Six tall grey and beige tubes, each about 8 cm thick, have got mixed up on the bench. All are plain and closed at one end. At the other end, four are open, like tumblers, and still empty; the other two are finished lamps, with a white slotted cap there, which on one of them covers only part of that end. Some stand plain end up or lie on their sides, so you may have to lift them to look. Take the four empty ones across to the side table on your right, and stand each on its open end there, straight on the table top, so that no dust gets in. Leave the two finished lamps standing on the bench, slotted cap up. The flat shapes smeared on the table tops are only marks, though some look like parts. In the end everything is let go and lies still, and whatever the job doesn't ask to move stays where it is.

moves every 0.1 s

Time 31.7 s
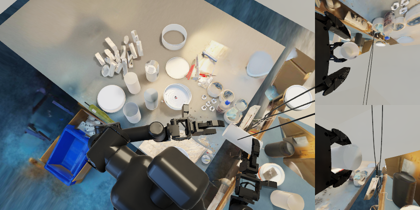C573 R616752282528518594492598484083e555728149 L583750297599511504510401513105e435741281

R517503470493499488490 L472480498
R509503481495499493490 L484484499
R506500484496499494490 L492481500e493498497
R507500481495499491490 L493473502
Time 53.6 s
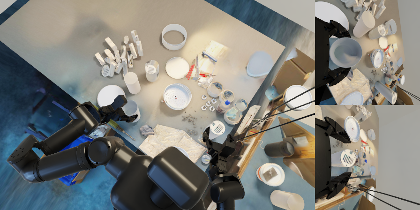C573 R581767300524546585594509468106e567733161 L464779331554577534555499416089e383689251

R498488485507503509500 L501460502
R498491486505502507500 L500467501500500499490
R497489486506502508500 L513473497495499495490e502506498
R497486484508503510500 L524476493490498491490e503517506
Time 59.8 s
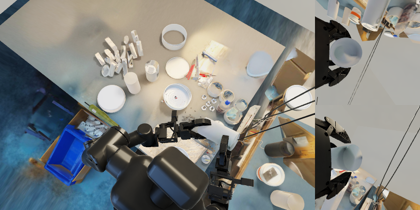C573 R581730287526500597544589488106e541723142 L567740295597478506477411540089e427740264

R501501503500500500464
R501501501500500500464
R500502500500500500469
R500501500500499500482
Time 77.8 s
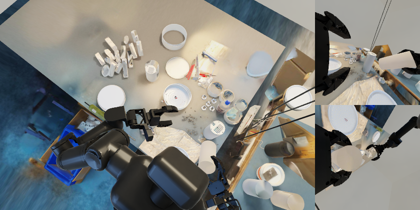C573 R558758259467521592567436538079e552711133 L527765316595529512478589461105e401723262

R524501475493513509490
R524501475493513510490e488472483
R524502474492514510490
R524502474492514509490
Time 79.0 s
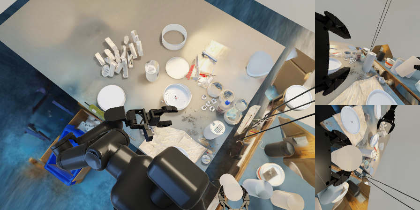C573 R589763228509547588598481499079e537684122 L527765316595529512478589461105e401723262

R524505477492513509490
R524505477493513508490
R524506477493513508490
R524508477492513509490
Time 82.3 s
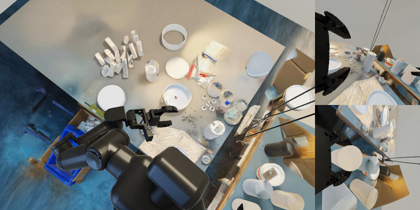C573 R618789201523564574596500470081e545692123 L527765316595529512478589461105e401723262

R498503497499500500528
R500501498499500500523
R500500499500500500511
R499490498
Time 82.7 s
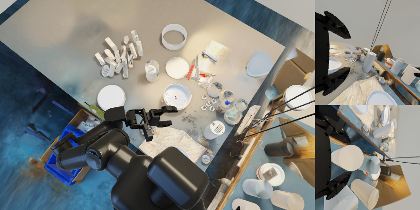C573 R617789200523564573595500470107e545691123 L527765316595529512478589461105e401723262

R498480495
R497469492
R497463489
R496460488
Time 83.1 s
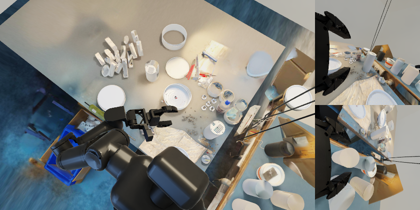C573 R616776197523564573595501470106e541683121 L527765316595529512478589461105e401723262

R496459488
R497475492
R499492497
hold
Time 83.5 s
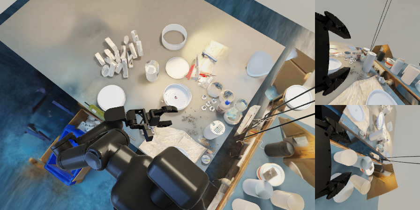C573 R616768194523564573595500470106e537676121 L527765316595529512478589461105e401723262

hold
hold
hold
hold
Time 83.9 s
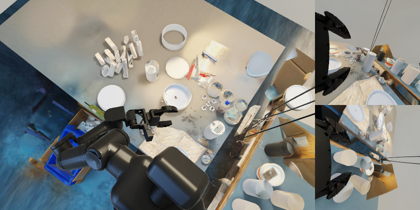C573 R615768194523564573595500470106e537676121 L527765316595529512478589461105e401723262

hold
hold
hold
hold
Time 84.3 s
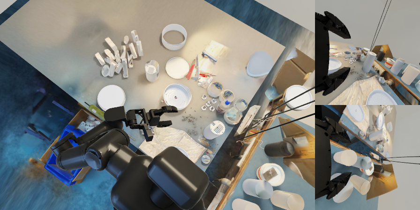C573 R615768194523564573595500470106e537676121 L527765316595529512478589461105e401723262

hold
hold
hold
hold
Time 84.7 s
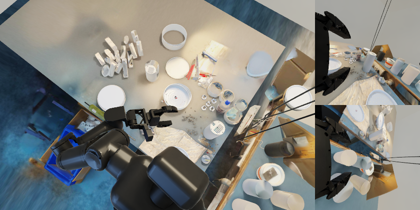C573 R615768194523564573596500470106e537676121 L527765316595529512478589461105e401723262

done
